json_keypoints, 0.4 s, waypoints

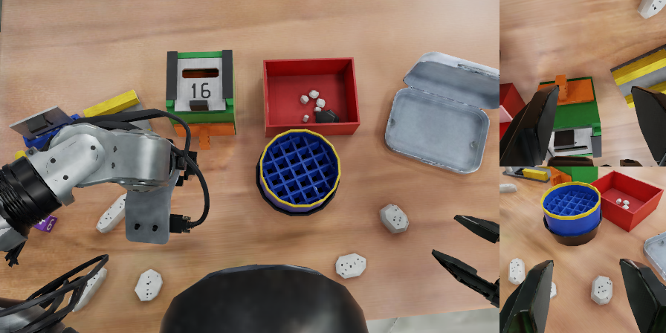R 147 -237 157, 59 70 -40, 73 -67 -9, 49. L 261 125 130, 20 6 -98, 13 99 9, 57. Camera 113 16 689, 25 -1 -97, -4 -100 0
{"right": {"points": [75.6, -320.3, 205.4, 121.5, -213.2, 160.4, 172.3, -260.0, 154.3]}, "left": {"points": [235.9, 118.0, 246.9, 265.4, 162.8, 132.9, 255.6, 87.1, 126.4]}}

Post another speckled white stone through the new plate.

{"right": {"points": [75.7, -320.4, 205.3, 121.1, -212.9, 160.4, 172.8, -260.4, 154.2]}, "left": {"points": [201.0, 143.0, 192.7, 178.3, 193.8, 79.6, 155.3, 120.2, 77.4]}}
